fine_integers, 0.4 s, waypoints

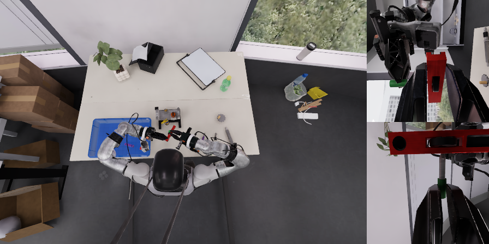R 194 8 326, 41 87 -27, -91 42 0, 8. L 177 35 281, -18 -98 2, 0 -2 -100, 18. Camera 19 -43 1053, 30 0 -95, 3 -100 1
19416,834,32565,-10308,16212,7818,750,17717,3550,28058,-1982,-21086,21411,1776

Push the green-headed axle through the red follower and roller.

19407,838,32053,-10295,16228,7842,0,17750,3587,28100,-2017,-21087,21366,430
